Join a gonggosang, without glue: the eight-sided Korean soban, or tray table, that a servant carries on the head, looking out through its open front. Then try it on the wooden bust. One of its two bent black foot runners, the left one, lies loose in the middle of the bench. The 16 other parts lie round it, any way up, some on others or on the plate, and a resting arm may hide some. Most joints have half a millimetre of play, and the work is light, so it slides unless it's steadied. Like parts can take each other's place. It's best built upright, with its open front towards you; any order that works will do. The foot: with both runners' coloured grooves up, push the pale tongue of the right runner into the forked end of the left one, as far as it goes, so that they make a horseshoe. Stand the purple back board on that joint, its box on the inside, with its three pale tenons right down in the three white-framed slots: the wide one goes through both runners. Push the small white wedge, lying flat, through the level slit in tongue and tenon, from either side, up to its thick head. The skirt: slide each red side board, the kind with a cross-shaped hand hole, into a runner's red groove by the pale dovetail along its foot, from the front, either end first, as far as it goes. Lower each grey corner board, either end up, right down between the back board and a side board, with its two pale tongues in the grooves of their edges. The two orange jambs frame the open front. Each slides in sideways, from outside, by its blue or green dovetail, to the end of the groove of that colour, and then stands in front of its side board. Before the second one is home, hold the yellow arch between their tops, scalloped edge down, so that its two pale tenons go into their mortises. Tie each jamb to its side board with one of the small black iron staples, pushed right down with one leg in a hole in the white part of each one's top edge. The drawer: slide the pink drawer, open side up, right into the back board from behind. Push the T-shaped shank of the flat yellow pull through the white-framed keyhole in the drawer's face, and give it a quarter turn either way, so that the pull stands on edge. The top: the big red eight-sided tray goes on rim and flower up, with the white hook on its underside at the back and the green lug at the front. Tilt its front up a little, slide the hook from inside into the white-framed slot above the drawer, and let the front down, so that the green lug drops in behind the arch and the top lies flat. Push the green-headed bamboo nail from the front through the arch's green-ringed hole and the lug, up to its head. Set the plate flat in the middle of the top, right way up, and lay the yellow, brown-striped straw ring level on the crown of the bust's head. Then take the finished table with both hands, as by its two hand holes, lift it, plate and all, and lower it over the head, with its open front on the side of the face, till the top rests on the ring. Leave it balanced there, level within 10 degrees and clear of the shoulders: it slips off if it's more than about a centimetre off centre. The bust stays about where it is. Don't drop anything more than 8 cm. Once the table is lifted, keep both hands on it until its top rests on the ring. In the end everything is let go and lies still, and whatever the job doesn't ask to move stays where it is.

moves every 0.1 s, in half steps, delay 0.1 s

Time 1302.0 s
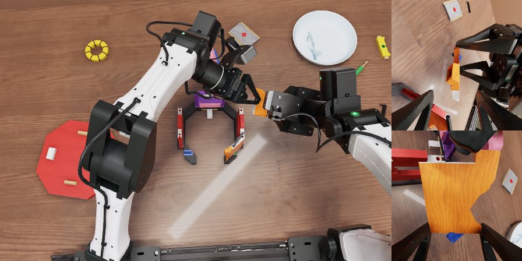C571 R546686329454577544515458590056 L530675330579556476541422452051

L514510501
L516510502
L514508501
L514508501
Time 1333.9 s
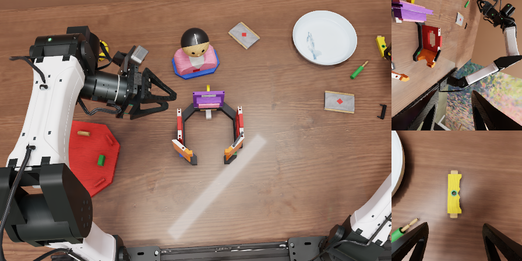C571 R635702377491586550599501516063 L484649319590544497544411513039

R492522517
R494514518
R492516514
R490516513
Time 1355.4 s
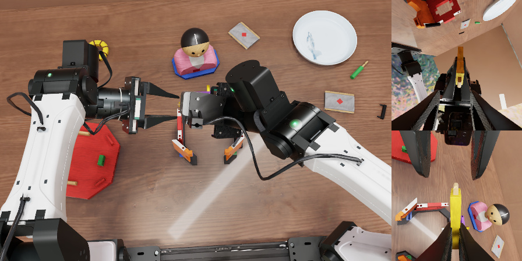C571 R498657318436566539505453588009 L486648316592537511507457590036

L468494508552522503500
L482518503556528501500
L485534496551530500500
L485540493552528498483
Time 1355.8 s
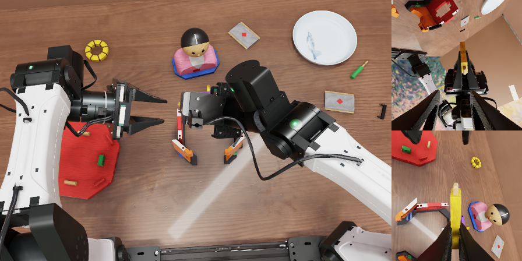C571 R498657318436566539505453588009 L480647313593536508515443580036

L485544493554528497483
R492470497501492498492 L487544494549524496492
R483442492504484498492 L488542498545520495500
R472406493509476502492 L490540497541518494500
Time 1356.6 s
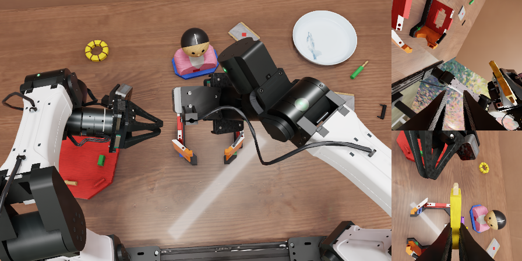C571 R496645313439575527488458590009 L478658308595530502527413542020

R477446449494474475492 L490586497557518489500
R479460443494478472492 L491590495560516489500
R483480441493484474492 L491592495559514490500
R488494442493488474492 L492592497557512489500
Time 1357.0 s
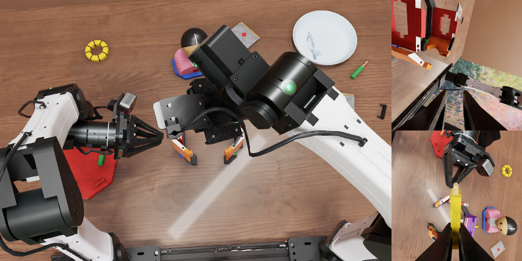C571 R494639302452587510469472591009 L477671306597525500524404516020

R494496462497494482492 L494570498545508492500
R498514468495498481492 L494554498537506496500
R506532464491502475492 L494544498532506498500
R507538462491502475492 L494542498524506499500
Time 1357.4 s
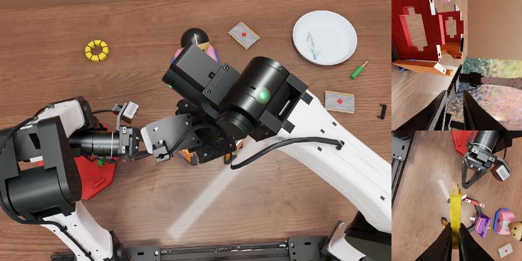C571 R493641295463593503460481590009 L476680304598522501522403494020

R508548468491506475492 L494532498514504498500
R516564470491508470492 L494520498508502499500
R521576468489508466492 L496516499
R520584488491512467492 L496516499
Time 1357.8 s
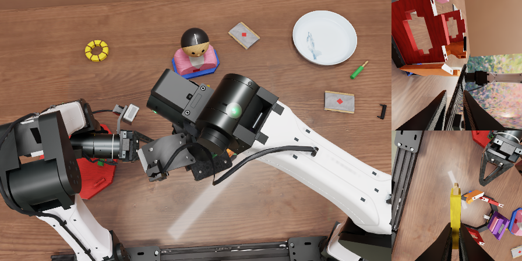C571 R494649288476597497457492590009 L476683304598521501521404483020

R519586505492516471492 L497514498
R520584516494518475492 L497516498
R520584523496518479492 L498512499
R522584527499516482492 L497508500
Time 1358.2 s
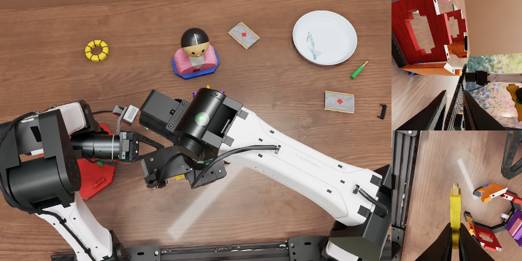C571 R496664286492599492461504592009 L475684303598521501521404482020

R525580530500516484492
R527576537502518488492
R526566538503518492492
R524556537505516494492
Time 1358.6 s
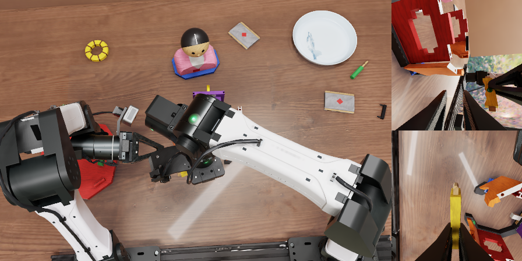C571 R498677291497600493467506594009 L475685304598521501520404483020

R524548531504514495492
R518534522502512494492
R518528519501510496492
R514524521502508497492
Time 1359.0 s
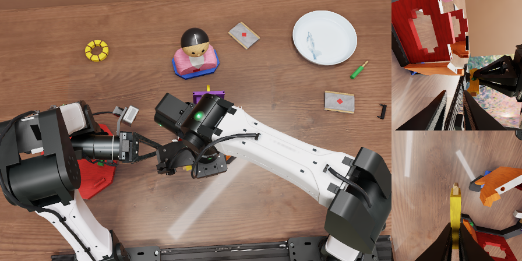C571 R500684295497600495472504596009 L475685303598521501520404483020

R515524520501508496492
R513522518501506496492
R512522517501504496492
R513522516501504496492
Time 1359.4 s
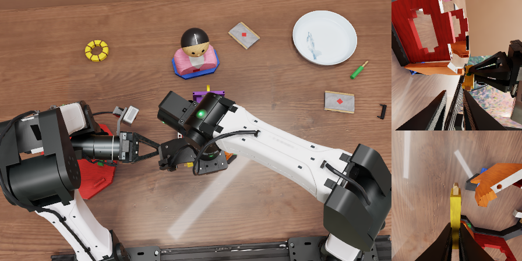C571 R501686297497600495474503596009 L475685303598521500521404483020

R514520514
R514514508
R513510506501502498492
R512508504
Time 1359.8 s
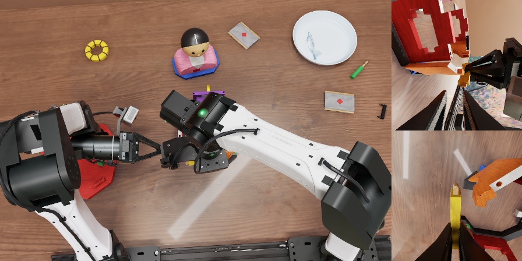C571 R501688298497600496475503597009 L475685303598521500521404483020

R512504504
R508498506
R507496508
R507496508
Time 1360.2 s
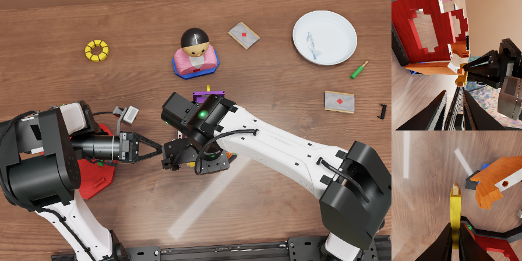C571 R502690298497600495476504597009 L475685303598521500521404483020

R506496505
R505496504
R502494501
R500494503
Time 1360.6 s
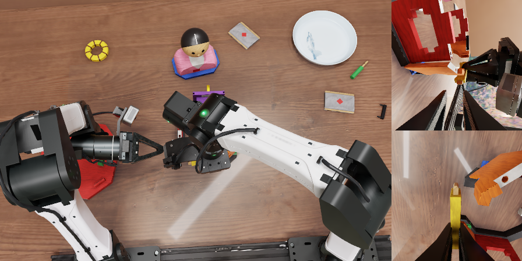C571 R503690298498600496476504597009 L475685303598521500521404483020

R499494502
R499494502
R500494500
R500494500
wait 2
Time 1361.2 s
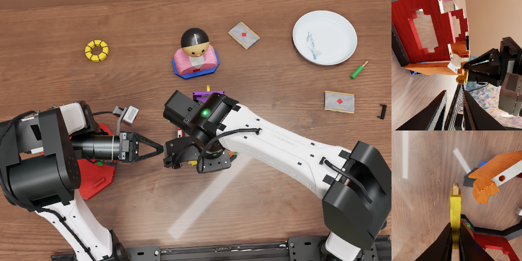C571 R503689298497600496476503597009 L475685303598521500521404483020

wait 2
R503502505
R507502511501502498492
R507502508
R507504508
R507504508503500500492
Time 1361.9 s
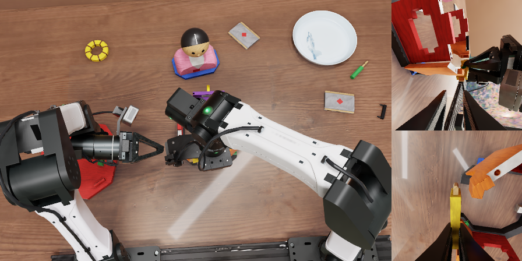C571 R504689300497600497477503597009 L475685304598521500521404483020

R508504512
R510502510503500500492
R507500508
R503500502
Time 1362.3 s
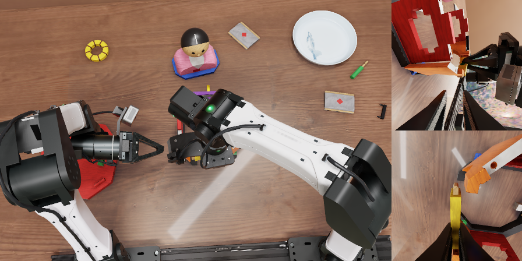C571 R505690301497600498477502597009 L475685304598521500521404483020

hold
R499500502
hold
R502500501501502498492
R504500501
R507500501501504498492
R508500499
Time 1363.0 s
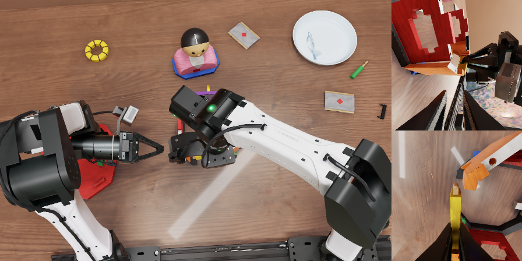C571 R506690302498600498477501597009 L475685304598521500521404483020

R507500501
R504500501
hold
hold
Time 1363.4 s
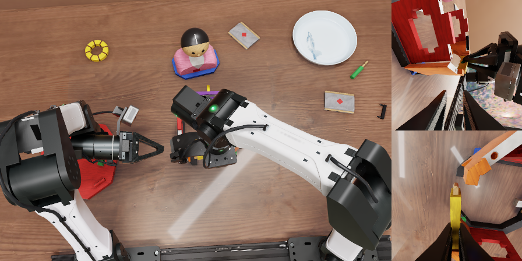C571 R506690302498600499477501597009 L475685304598521500521404483020

hold
R502500501500508500492
R503500502500514500492
R503500502500518500492
R503500502500518500492
R503500502500518500492
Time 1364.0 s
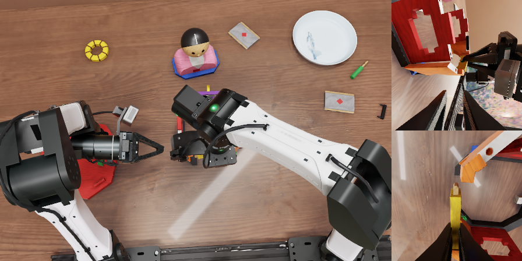C571 R507690302498600499483501599009 L475685304598521500521404483020

R505500504500518500492
R503500502500514500492
R502500501500510500492
hold
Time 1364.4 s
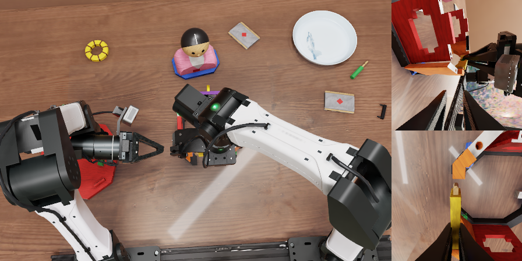C571 R507690303498600499490501600009 L475685304598521500521404483020

hold
hold
L504512498500502513500
L508524499503506525500
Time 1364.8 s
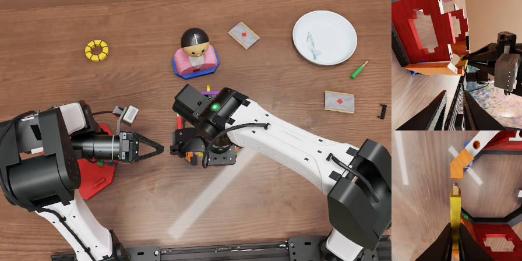C571 R507690303498600499492500600009 L475686304598521501521404482020

L510544497501506534500
L512558492494504536500
L511554486488500528500
L514552483484498526480
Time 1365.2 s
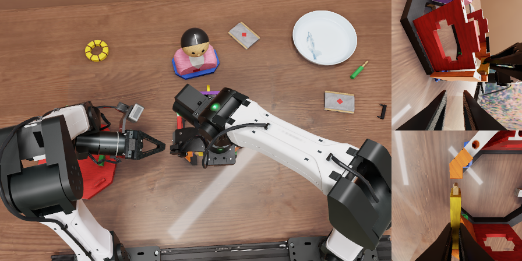C571 R507690303498600499492500600009 L475694307593537502536411473020

L513546487490498525480
L514540488491500524500
L513534487492500519500
L510522487495500516500
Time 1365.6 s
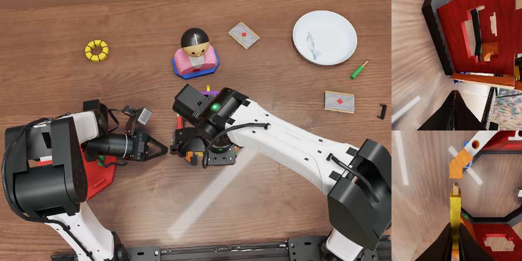C571 R507690303498600499492500600009 L477701307588547502546415475000

L512518489496500515500
L513514490499500514500
L516512490500500516500
L513506487500500513500
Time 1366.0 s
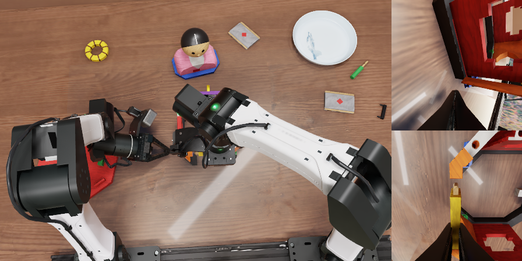C571 R507690303498600499492500600009 L478706308584554501552419475000

L512502482498500506500
L510502477497500500500
L511500476
L512498482
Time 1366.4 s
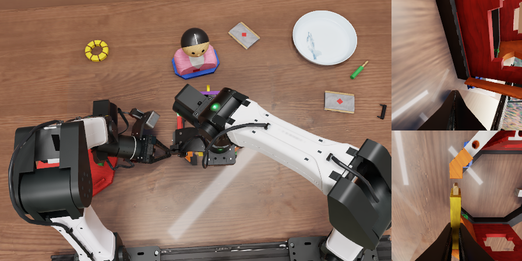C571 R507690303498600499492500600009 L479708307582557501556420477000

L511494486
L510492487
L509492489
L509492489
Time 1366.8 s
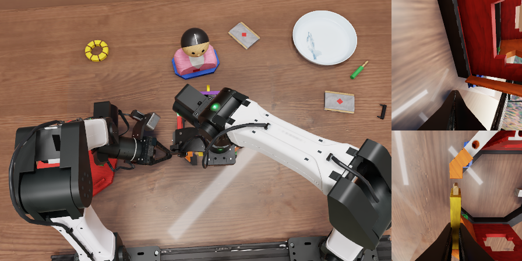C571 R507690303498600499492500600009 L480708306582557501556420477000

L509492489
L507494491
L505496497
L503498500
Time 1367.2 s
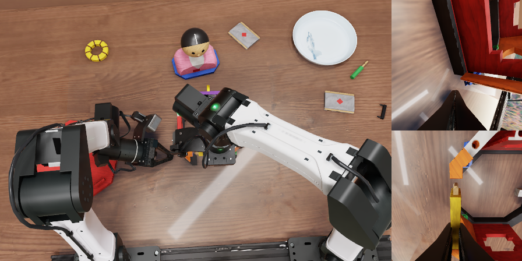C571 R507690303498600499492500600009 L480708305582557500556420476000

L501498498
hold
hold
hold
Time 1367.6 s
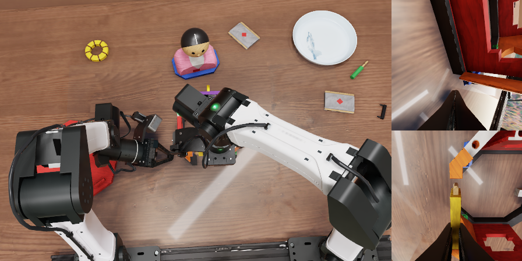C571 R507690303498600499492500600009 L481707305582557501556421476000

hold
L506498502
L512498504
L512498504500500497500
L512498502
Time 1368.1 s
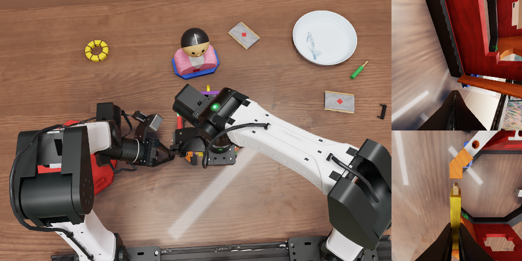C571 R507690303498600499492500600009 L482707305582557501555421475000

L510500500
L508500499
L504500498
hold
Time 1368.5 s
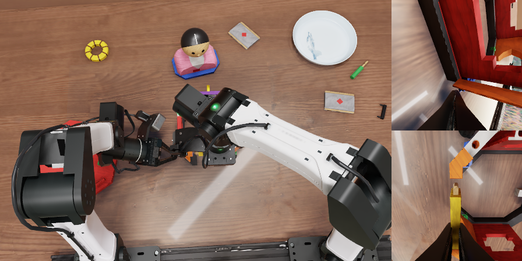C571 R507690303498600499492500600009 L483707305583556501555420475000

hold
L504500501
L507500501
L510498500
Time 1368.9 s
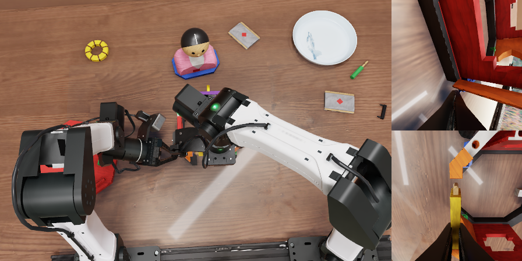C571 R507690303498600499492500600009 L484707305583556501555420475000

L510498500
L510498500
L510500500
L510500500
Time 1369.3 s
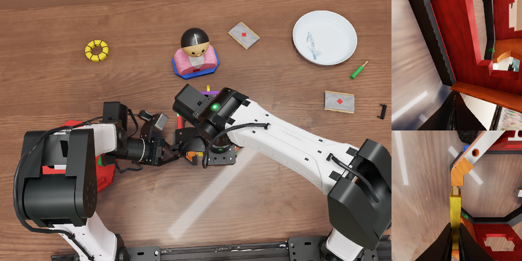C571 R507690303498600499492500600009 L485707306583556501555420475000

L510500500
L506500499
hold
hold
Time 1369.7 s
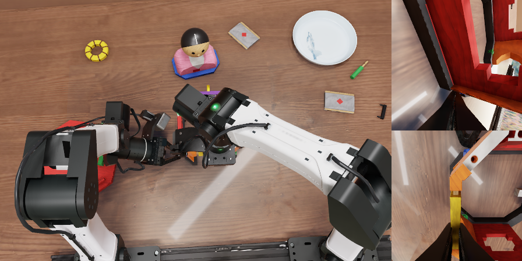C571 R507690303498600500492500600009 L486707306583556501555420475000

hold
L504500498
L507500498
L510500497
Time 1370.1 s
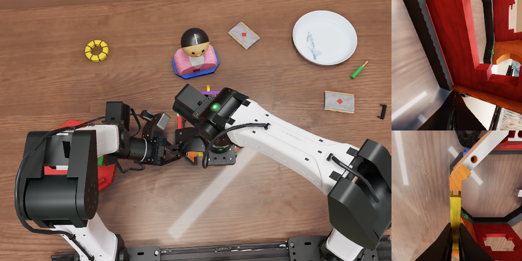C571 R507690303498600500492500600009 L486707306583556501555420476000

L508500499
L504500501
L506500502
L506500502
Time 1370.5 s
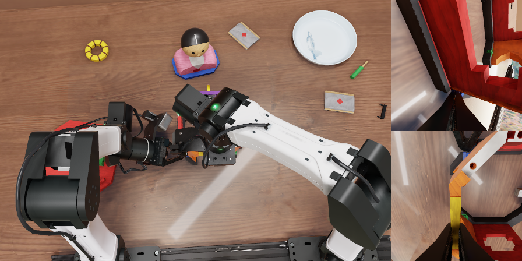C571 R507690303498600500492500600009 L487707305583556501555420476000

L504500501
hold
hold
hold
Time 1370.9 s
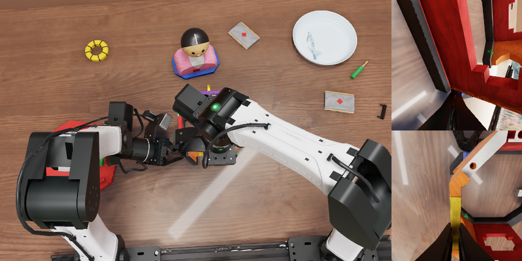C571 R508690303499600500492500600009 L488707306583556501555420476000

hold
R500500500500500500516 L494502511
R500500500500500500516 L485502522503500500500
R493488505500500503512 L478502521
R488474508502500504500 L474502520
R487468507 L459508516503500502500
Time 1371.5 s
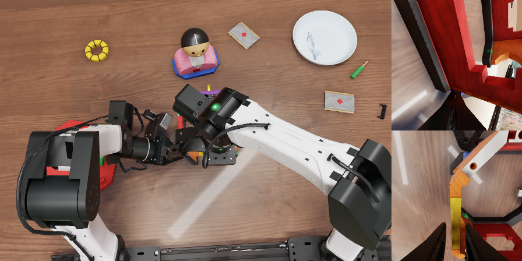C571 R508690303499600500492500600023 L488706306583556500555420475000

R484462510503500505500 L443512514501500506500
R484458508503498505500 L446504503501488508500
R485454506503498505500 L457496494504476511500
R484446508505498507500 L465474480499464514530
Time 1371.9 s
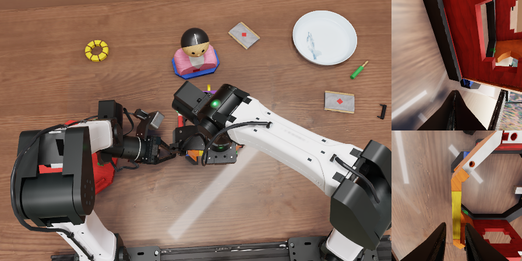C571 R508687303500600499492501600023 L482706306582557503556421476000

R485440506505498507500 L467454477492452514530
R515456510503502505540 L473448476486448514518
R546474513500504503540 L478450473480448512500
R555486511500504500540 L483466476478456511500
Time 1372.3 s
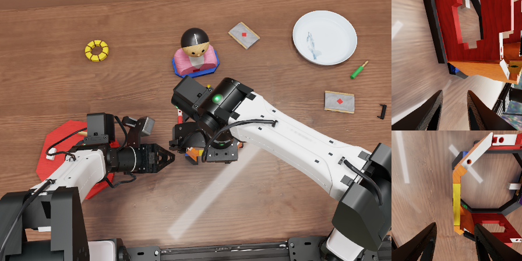C571 R509681303499600500493500600053 L480696301577561520564425484029

R568498514497504500522 L487466474478456511500
R573500517498504503510 L490462471478454511500
R568498521498504506500 L486464476481454511500
R562496521499502507500 L484456488487454510500
